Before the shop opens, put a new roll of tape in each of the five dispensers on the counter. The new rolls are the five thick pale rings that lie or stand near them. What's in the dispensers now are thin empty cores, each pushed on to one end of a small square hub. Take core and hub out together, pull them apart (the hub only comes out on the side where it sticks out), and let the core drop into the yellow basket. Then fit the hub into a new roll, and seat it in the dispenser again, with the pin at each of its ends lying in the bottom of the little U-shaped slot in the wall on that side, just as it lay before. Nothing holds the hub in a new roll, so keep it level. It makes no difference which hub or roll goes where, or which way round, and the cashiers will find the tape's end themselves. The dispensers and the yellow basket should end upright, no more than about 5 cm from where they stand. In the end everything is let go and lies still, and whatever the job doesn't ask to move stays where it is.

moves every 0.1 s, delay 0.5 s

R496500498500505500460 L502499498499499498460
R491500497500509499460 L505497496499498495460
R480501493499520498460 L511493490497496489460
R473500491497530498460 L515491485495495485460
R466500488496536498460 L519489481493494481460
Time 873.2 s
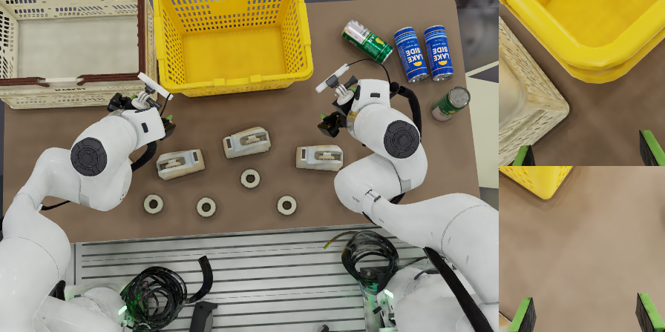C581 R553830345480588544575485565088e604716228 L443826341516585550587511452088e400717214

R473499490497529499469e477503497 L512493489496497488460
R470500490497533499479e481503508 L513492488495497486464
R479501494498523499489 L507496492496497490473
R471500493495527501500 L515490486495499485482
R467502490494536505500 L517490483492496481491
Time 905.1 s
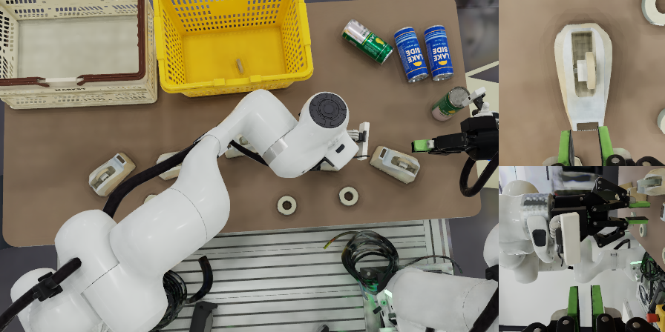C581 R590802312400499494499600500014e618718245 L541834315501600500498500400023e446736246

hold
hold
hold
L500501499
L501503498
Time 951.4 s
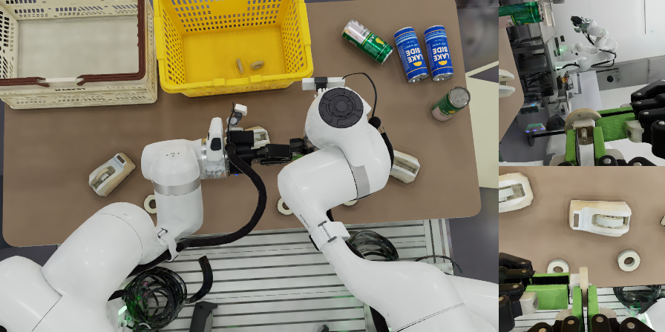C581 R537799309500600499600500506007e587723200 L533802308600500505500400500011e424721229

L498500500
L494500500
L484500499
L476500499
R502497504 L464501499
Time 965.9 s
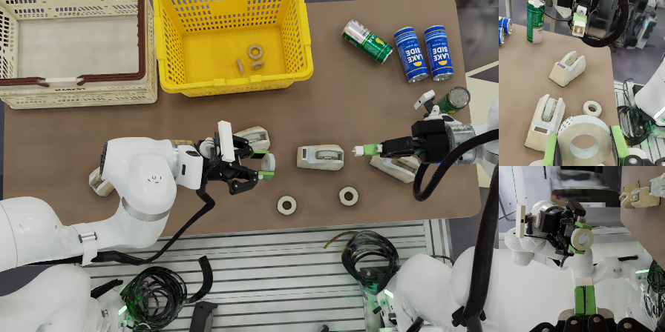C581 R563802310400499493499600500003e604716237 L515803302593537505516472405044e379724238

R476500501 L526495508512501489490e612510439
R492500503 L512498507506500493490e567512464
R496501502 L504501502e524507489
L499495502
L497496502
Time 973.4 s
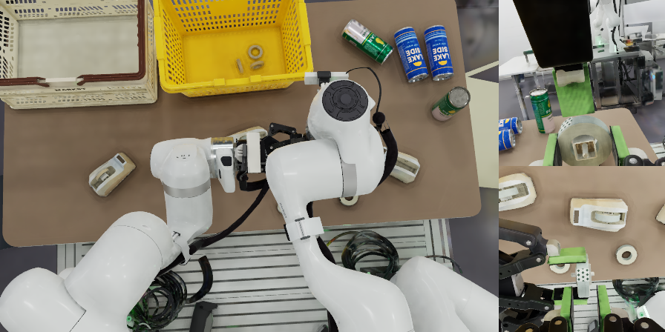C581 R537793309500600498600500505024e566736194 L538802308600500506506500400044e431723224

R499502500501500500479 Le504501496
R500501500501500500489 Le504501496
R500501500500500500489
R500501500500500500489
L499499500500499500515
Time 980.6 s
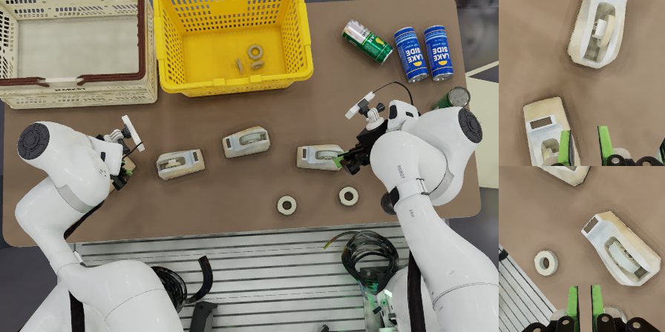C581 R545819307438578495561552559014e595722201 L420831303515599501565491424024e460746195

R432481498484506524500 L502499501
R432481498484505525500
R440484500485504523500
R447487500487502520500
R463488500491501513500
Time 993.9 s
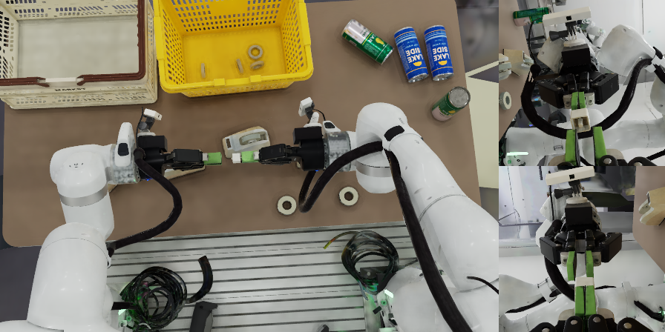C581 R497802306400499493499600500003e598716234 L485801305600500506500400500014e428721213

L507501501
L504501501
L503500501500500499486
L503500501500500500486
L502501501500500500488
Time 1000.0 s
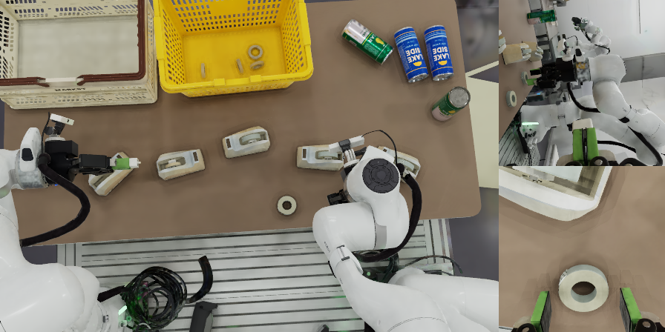C581 R563853291500600500595500532063e586730188 L436801302600500505500400500003e411718229

R499501499499500500460
R499501500499500500460
R499501500500500500460
R499500500500500500460
R499494499500500501460
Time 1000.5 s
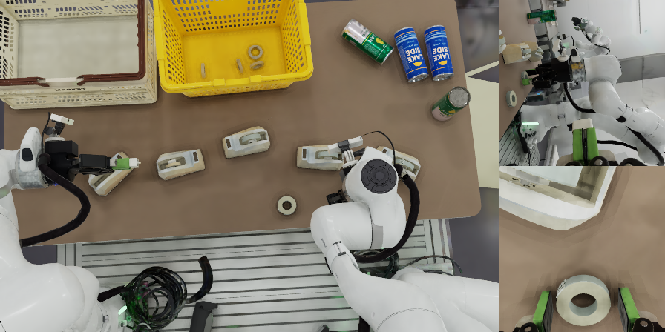C581 R563855291500600500595500532050e584729191 L436801302600500505500400500003e411718229

R499488499
R493472500500498503490
R487460501499495505490
R471448502499490513490
R460444504500486518490
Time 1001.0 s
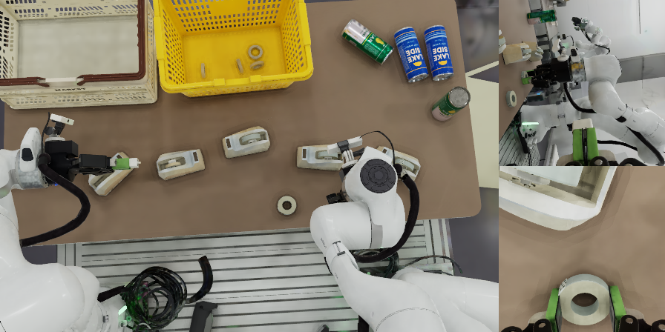C581 R563855291500600500595500532044e585729189 L436801302600500505500400500003e411718229

R447442505502482523490
R442442505504480525490
R439446506506480527490
R441450508507480527490
R440463508509482527490
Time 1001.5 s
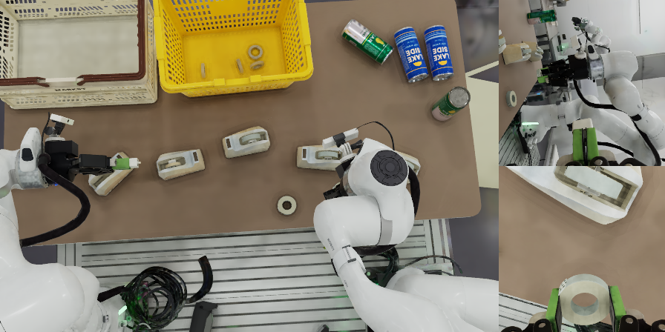C581 R551834293483599499588515545044e590732183 L436801302600500505500400500003e411718229

R439473509511483528490
R440489508513485527490e515479547
R440495509514486528490e507479556
R441499510515488527490
R464498508510494517490
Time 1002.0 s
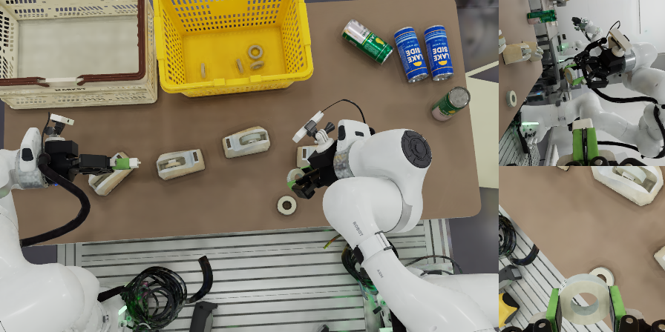C581 R520806296441580496551542575044e601726191 L436801302600500505500400500003e411718229

R465498507510495516490
R476495501508496511490
R462500506510496517490 L505500500
R476500507509498512490 L505500500
R461498507511497519490 L509500501
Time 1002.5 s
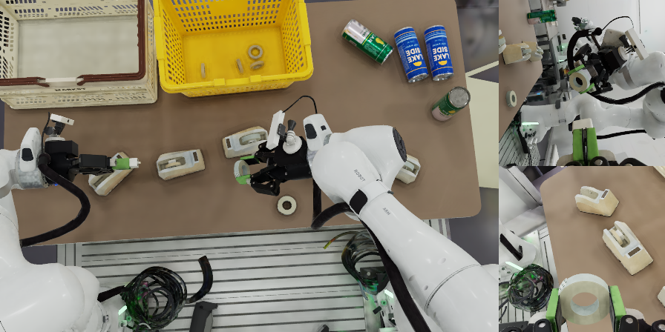C581 R492804300413548494514536592044e603717213 L436801302600500505500400500003e411718229

R456498505515496520490 L522500502
R447499509516498524490 L537500503
R464504509512500516490 L536501502
R478498505507500511490 L524500502
R491495500503500504490 L508500502
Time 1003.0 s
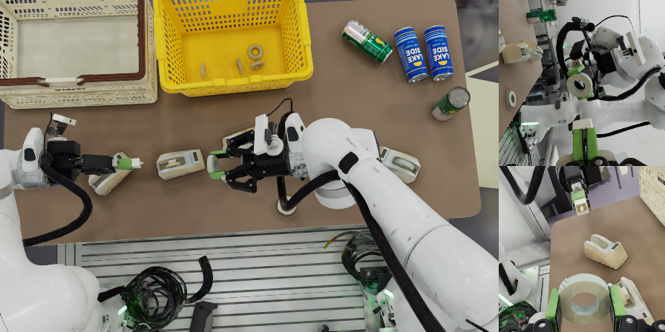C581 R477802301404526493498519598044e597717231 L437801302600500505500400500003e413718228

R496498499 L502500502
R500501500 L500500501
hold
hold
L501501500500498500497
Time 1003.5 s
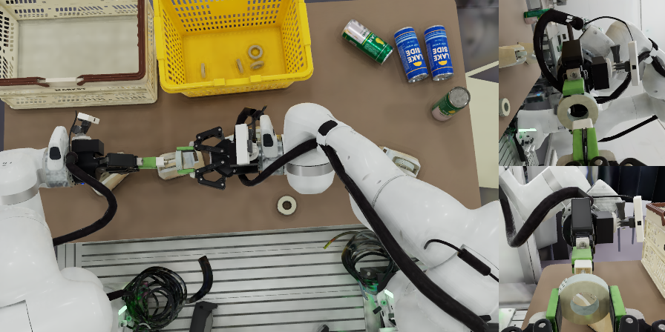C581 R460801304400500493493501600044e589720249 L451801303600500505500400500003e421719224

L503502499500497501497
L507503498
L510501499
L511500502
L511501502
L510501501
L507501500e509503494
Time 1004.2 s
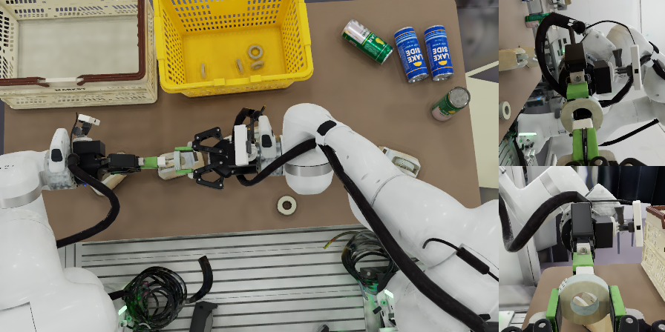C581 R460802304400500494494500600044e589720249 L452802303600501508501400500003e423720223

L503501500e507502496
hold
hold
hold
hold
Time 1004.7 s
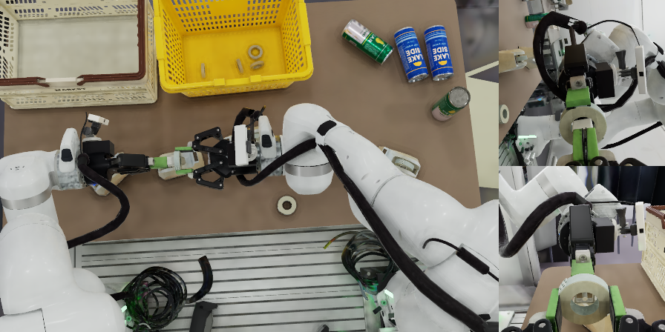C581 R460802304400500494494500600044e589720249 L456802303600501508501400500003e426720221

L501500500
L503500500
L505500500e506502495
L507500500
L505500500
L504500500
L502501500500499501514
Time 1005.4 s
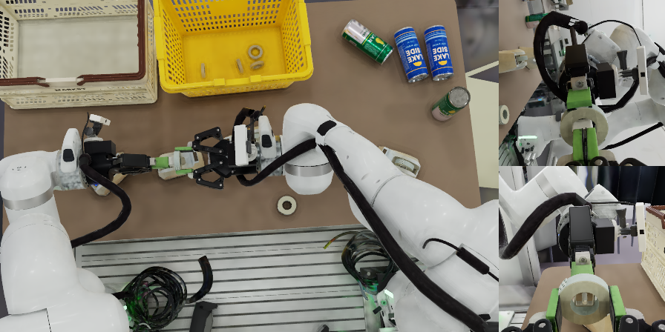C581 R460802304400500494494500600044e589720249 L457802303600501508501400500003e427721221

L502502500500499501510
L501502500500500501509
hold
L498500501
L496500500
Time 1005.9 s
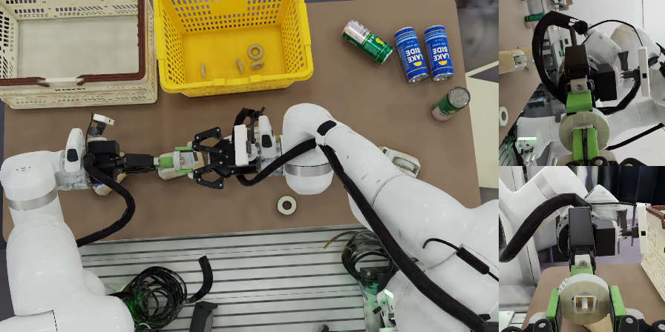C581 R460802304400500494494500600044e589720249 L459802303600501508501400500004e429721220

L489499500
L484498499500500501500
L480496499500500507500
L482494498499501513500
L490489498498501521511
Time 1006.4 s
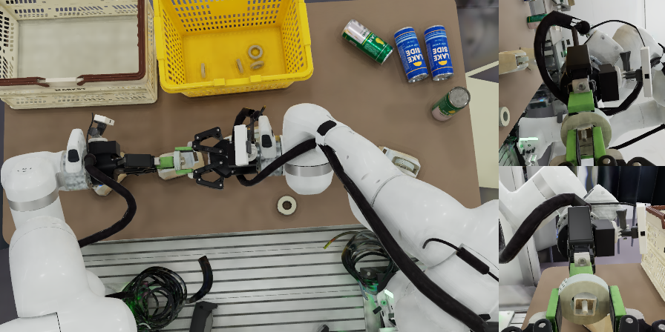C581 R460802304400500494494500600044e589720249 L459803303600502509502400500013e430722219

L498486498498501525511
L504486498499501529509
L505487499498501529500
L505488500498500528500
L506489501498500528500
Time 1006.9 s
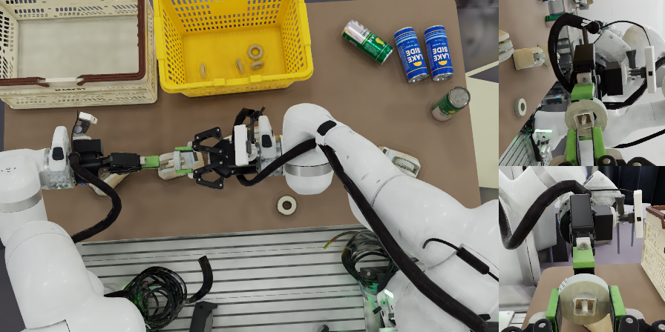C581 R460802304400500494494500600044e589720249 L450801303598520508520402502015e438727214

L508490501498500529500
L510491501498501529500
L509492502498500529500
L509493501498500529500
L511494502498500529500
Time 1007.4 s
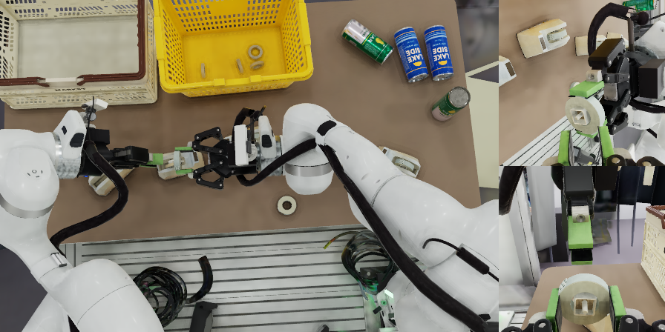C581 R460802304400500494494500600044e589720249 L453795303574567506567426504024e459744197

L511495502498500528500
L509496502498500523500
L507496501498500518500
L503497501499500510500
L501497501500501505500
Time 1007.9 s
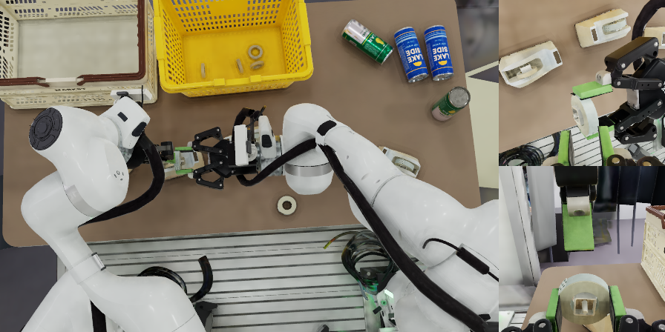C581 R460802304400500494494500600044e589720249 L458792303528596502596472506024e468757193

L499498500
L500498499
L500498500
L500498500
L500498500
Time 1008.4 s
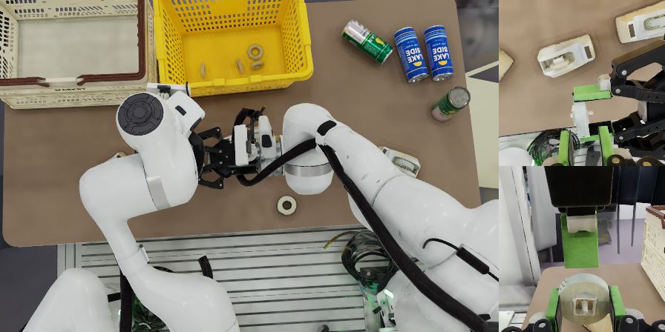C581 R460802304400500494494500600044e589720249 L462792304501600500600499506024e472764195

hold
hold
hold
hold
L500501500500499501500
L500503500
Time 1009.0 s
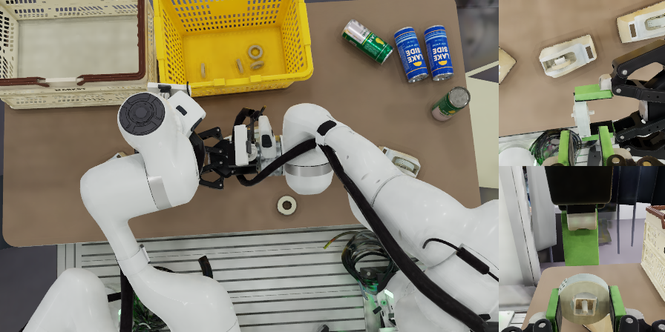C581 R460802304400500494494500600044e589720249 L462791304500600500600500506024e472764195

L501508500
L500512500
L500514500
L501514500
L501510501
L500507501
L500503501500499500476
L501503501500499500476
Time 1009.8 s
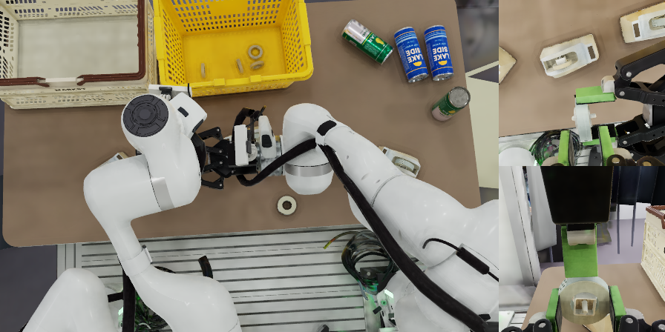C581 R460802304400500494494500600044e589720249 L461795303499600500600501506024e473765194

L501502501500500500478
L500501501500500500488
L500501501500500500489
L500501501500500500489
R501499500500500500516 L500501501500500500489
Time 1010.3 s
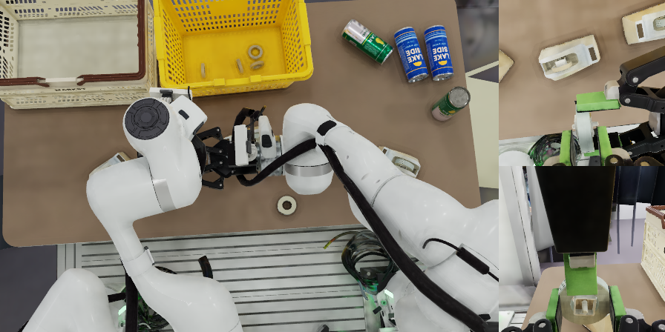C581 R460802304400500494494500600044e589720249 L462798303499600499600501507013e473767193

R501499500500500500516
R501499500500500500516
R501500500500500500509
R507502501
R513501502
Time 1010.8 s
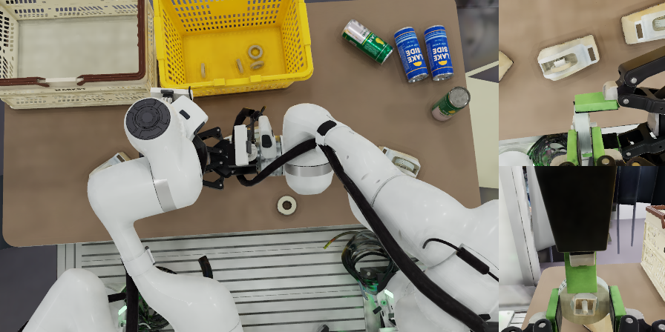C581 R460802304400500494494500600044e589720249 L462798303499600500600501507011e473767193

R525500501 L497501499500501500490
R531500501 L493504499500503500490
R528500500 L478513498500510500490
R521500500 L466521498500516500490
R509500499 L451531497500522500490
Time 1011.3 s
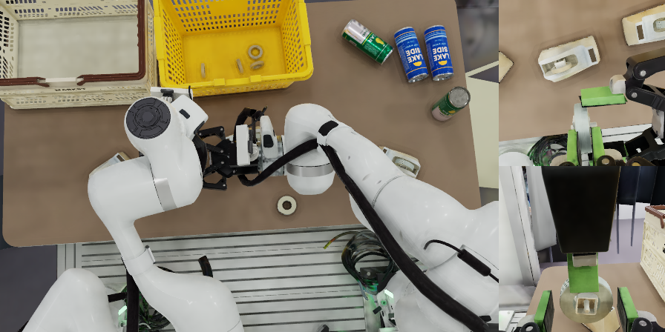C581 R463802305400500494494500600059e590719247 L462798304499600500600501507011e473767193

R503499500 L444535498500526500490e488482489
L440538497500527500490e485476493
L441537497500528499490
L444535497500527500490
L445534498500525500490
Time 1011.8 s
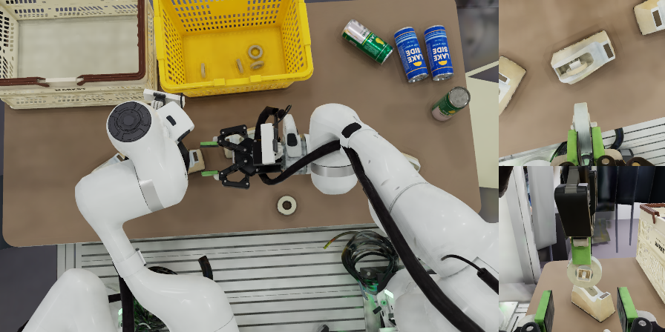C581 R474802305400500494494500600059e593718243 L448806303499600500599501483011e472765192

L459526500500519500490
L470519500500514500490
L487509500499508500490e493487506
L495505499e495492502
hold
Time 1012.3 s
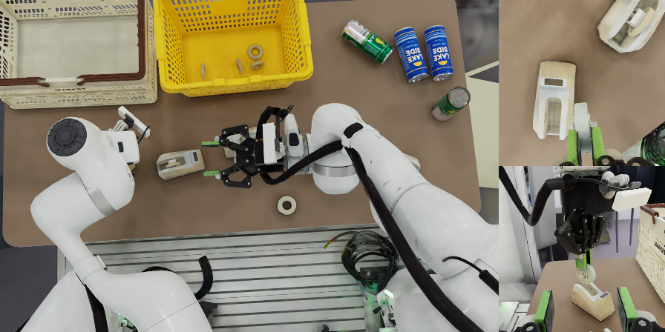C581 R474801305400500494494500600059e593718243 L418825302499600500578501438011e468757192

hold
hold
hold
hold
hold
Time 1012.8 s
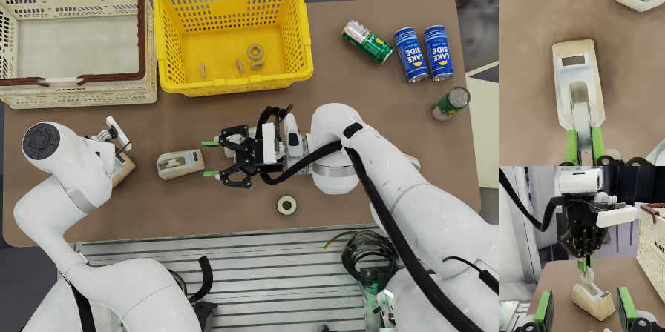C581 R474801305400500494494500600059e593718243 L410830302500600500570500428011e465751196

L499502501
L498503501
L498508501500501500490
L498512500
L499515501
L499516501
L500516502
L499516502
L499513502
L499511501
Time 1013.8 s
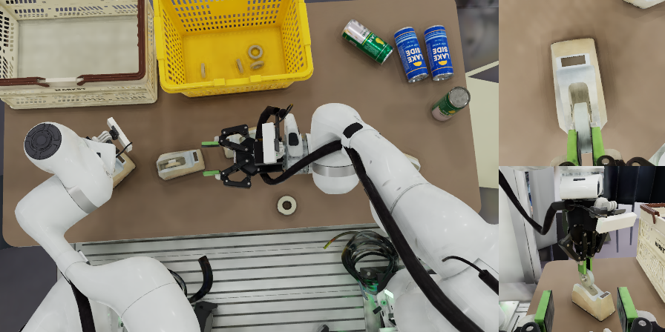C581 R474801305400500494494500600059e593718243 L410834301500600499569500428011e465751197

L500506501
L500504501
hold
hold
hold
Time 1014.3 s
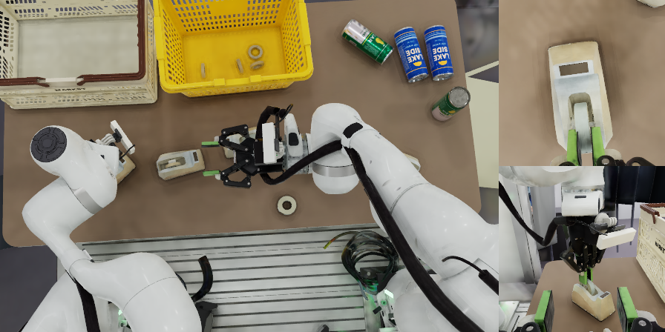C581 R474801305400500494494500600059e593718243 L410840302500600499569500428011e465750198

hold
hold
hold
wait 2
R499502500497500497465 L500499500500500500514
R498504500493500495465 L500498500500500500512
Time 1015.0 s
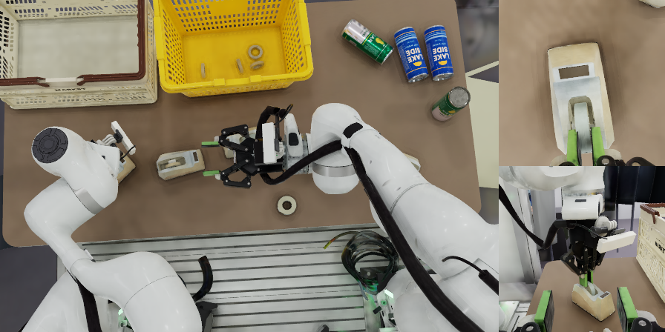C581 R474801305400500494494500600059e593718243 L410841302500600500569500428011e465750198

R495506501484501489468 L500498500500500500512
R493508500476502485478 L499499500500500500505
R490509500471505481488 L499496499
R489511501467507479500 L500494499
R490513502467510478500 L500486499
R490512502469511480500 L501481498
